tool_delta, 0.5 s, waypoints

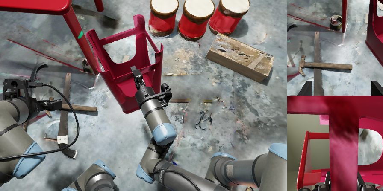R -37 676 366, -35 22 91, 12 97 -19, 36. L -360 649 224, 1 87 48, 100 0 -2, 88. Camera 1080, 0 93 36, 100 0 0

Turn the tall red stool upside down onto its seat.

R498554426524501500464
